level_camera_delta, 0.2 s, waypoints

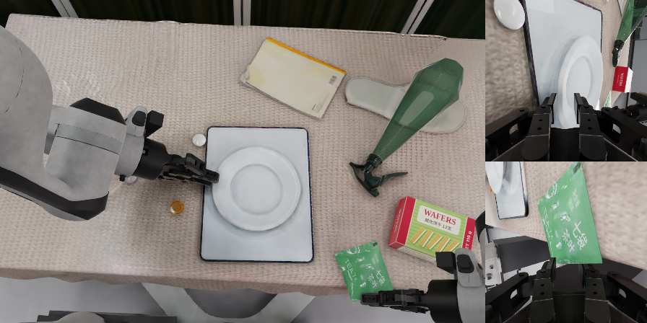R 252 816 32, -76 64 5, 64 77 -6, 29. L -74 781 267, 81 58 -8, 58 -81 -6, 22. Camera 825, 0 93 36, 100 0 0

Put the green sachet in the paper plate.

R501499502501500500488 L463478502501500516540
